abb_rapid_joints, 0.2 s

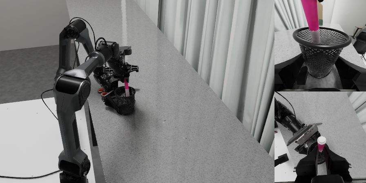R joints 53 92 -88 -3 62 -18, 256 18 151, 31 36 -88, 91 -39 16, 14. L joints -30 101 -28 45 -63 -16, 248 4 33, 34 -91 -22, -94 -35 0, 83. Camera 26 -1061 808, 21 81 -55, 97 -26 0
T_ROB_R: MoveAbsJ [53.3,91.7,-87.9,-2.6,61.7,-18.0], vmax, fine, tool0;
T_ROB_R: g_MoveTo 14.4;
T_ROB_L: MoveAbsJ [-30.4,100.9,-27.5,44.7,-63.2,-16.1], vmax, fine, tool0;
T_ROB_L: g_MoveTo 83.3;

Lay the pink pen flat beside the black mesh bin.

T_ROB_R: MoveAbsJ [54.3,89.7,-89.5,-3.5,62.0,-16.9], vmax, fine, tool0;
T_ROB_R: g_MoveTo 0.0;
T_ROB_L: MoveAbsJ [-30.3,101.1,-27.5,44.5,-62.7,-16.0], vmax, fine, tool0;
T_ROB_L: g_MoveTo 41.8;
